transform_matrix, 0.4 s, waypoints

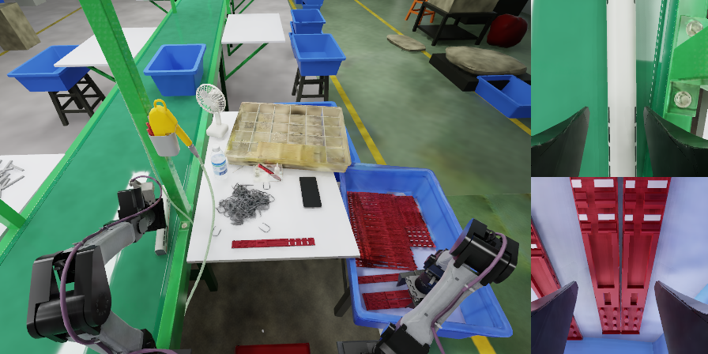R 208 -520 -166, 1 -8 -100, -100 -3 0, 73. L 411 383 68, 72 12 -68, 16 -99 -1, 51. Camera -94 0 816, 69 -1 -73, -3 -100 -1
right matrix: 0.028 -1.000 0.007 0.208 -0.996 -0.028 -0.081 -0.520 0.081 -0.004 -0.997 -0.166; gripper: 0.073
left matrix: 0.672 0.162 0.722 0.411 0.106 -0.987 0.122 0.383 0.733 -0.006 -0.681 0.068; gripper: 0.051

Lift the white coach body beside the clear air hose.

right matrix: 0.032 -0.999 -0.007 0.203 -0.997 -0.031 -0.074 -0.518 0.074 0.010 -0.997 -0.171
left matrix: 0.679 0.176 0.713 0.429 0.120 -0.984 0.129 0.383 0.724 -0.002 -0.690 0.040; gripper: 0.050
